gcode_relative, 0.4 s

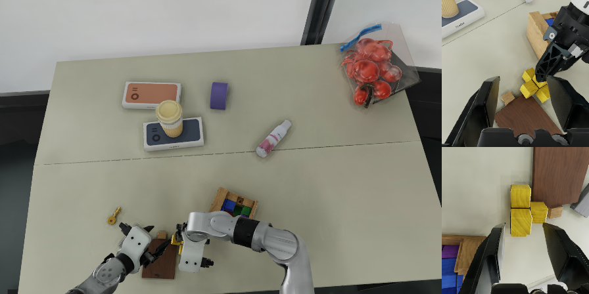R 254 102 61, 0 27 -96, 6 96 27, 37. L 251 165 122, 67 -52 -52, -61 -79 0, 49. Camera 48 -8 1058, 43 3 -90, 3 -100 -2

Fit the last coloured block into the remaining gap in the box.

T1 G91 G1 X0.1 Y3.6 Z-10.6 A0.0 B0.0 C0.0 S38.1
T2 G91 G1 X0.0 Y0.0 Z0.0 A0.0 B0.0 C0.0 S49.9
